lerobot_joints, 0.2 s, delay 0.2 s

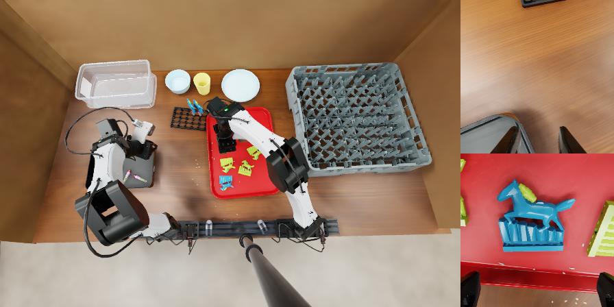R joints 37 130 109 -65 -10 114, 340 56 64, -7 18 -98, -97 -23 3, 78. L joints 29 93 60 -42 25 46, 326 340 95, 40 -26 -88, -38 -92 11, 27. Camera 29 30 895, 31 -1 -95, -2 -100 0
{"right_j1.pos": 37.3, "right_j2.pos": 130.3, "right_j3.pos": 109.2, "right_j4.pos": -64.9, "right_j5.pos": -10.4, "right_j6.pos": 114.5, "right_grip.pos": 83, "left_j1.pos": 28.7, "left_j2.pos": 93.1, "left_j3.pos": 60.1, "left_j4.pos": -42.3, "left_j5.pos": 24.6, "left_j6.pos": 46.0, "left_grip.pos": 29}

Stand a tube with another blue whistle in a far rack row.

{"right_j1.pos": 38.0, "right_j2.pos": 132.2, "right_j3.pos": 111.0, "right_j4.pos": -64.8, "right_j5.pos": -8.2, "right_j6.pos": 115.2, "right_grip.pos": 84, "left_j1.pos": 34.4, "left_j2.pos": 94.1, "left_j3.pos": 69.3, "left_j4.pos": -56.7, "left_j5.pos": 13.9, "left_j6.pos": 56.0, "left_grip.pos": 30}
